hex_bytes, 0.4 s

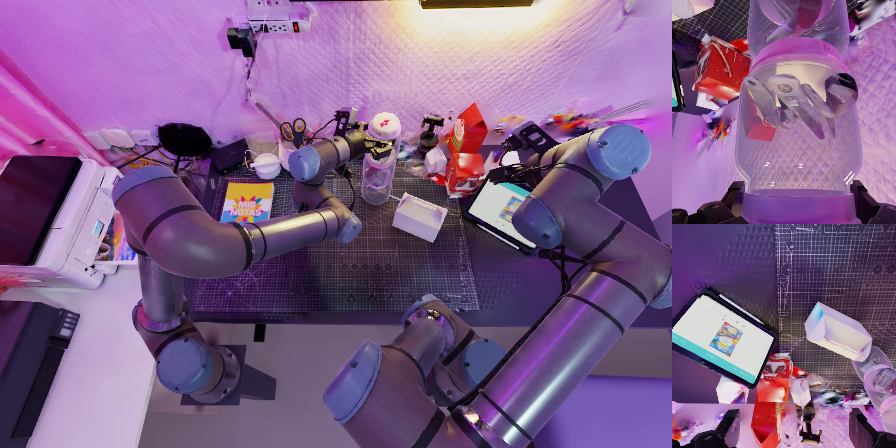R 389 654 467, 2 87 48, -100 1 3, 87. L 116 762 715, 71 32 63, -67 0 74, 83. Camera 1090, -2 88 48, 100 2 0

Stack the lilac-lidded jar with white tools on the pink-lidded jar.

80080080080080080001B7FC804804800804809000
